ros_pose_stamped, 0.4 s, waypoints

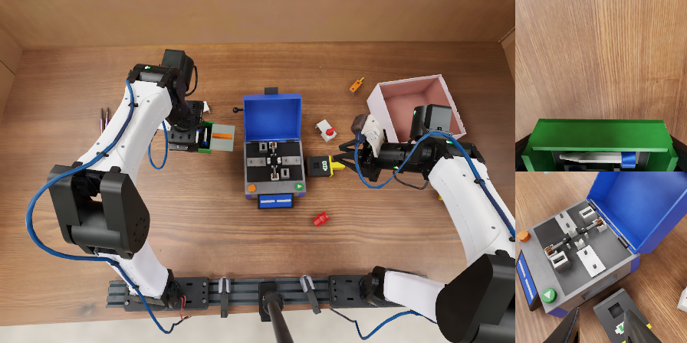R 307 -171 160, 32 74 -60, 85 -50 -16, 29. L 378 186 115, 5 -6 -100, 100 -8 5, 78. Camera 63 31 787, 31 -1 -95, -1 -100 0
right_pose: {position: {x: 0.3072, y: -0.1708, z: 0.1598}, orientation: {x: -0.792, y: -0.413, z: -0.349, w: 0.283}}
right_gripper: {position: 0.0293}
left_pose: {position: {x: 0.3782, y: 0.1862, z: 0.1148}, orientation: {x: 0.736, y: 0.676, z: -0.004, w: 0.039}}
left_gripper: {position: 0.0780}

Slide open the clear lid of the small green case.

right_pose: {position: {x: 0.2825, y: -0.2997, z: 0.1512}, orientation: {x: -0.829, y: -0.450, z: -0.294, w: 0.155}}
right_gripper: {position: 0.0697}
left_pose: {position: {x: 0.3882, y: 0.2367, z: 0.0390}, orientation: {x: 0.695, y: 0.719, z: -0.006, w: -0.006}}
left_gripper: {position: 0.0720}
